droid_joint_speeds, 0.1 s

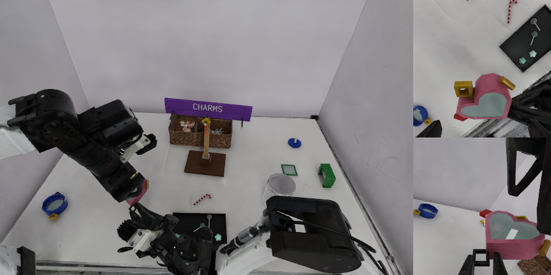R joints 86 131 67 73 37 -39, 138 153 172, 65 75 12, 58 -60 55, 16. L joints -59 81 87 -80 -11 -14, 177 175 248, 31 -12 -94, -67 -74 -12, 82. Camera -163 -11 691, 75 0 -67, 2 -100 2

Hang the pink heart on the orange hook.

[0.00, 0.00, 0.00, 0.00, 0.00, 0.00, 1.00, 0.07, -0.10, -0.41, 0.30, 0.00, 0.03, 0.11]
